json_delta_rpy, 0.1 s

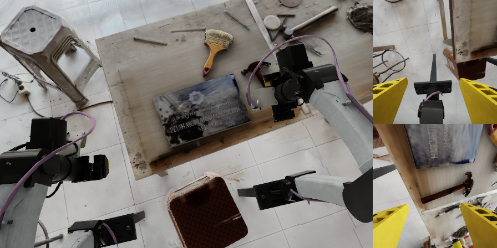R 289 -308 132, 23 -3 -97, 97 0 23, 92. L 185 287 165, 7 0 -100, -9 -100 0, 94. Camera 62 22 817, 28 -6 -96, -21 -98 0

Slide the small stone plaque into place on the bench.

{"right": {"position": {"x": 1.1, "y": -0.8, "z": 1.2}, "rotation": {"roll": 0.0, "pitch": -0.3, "yaw": -0.1}}}
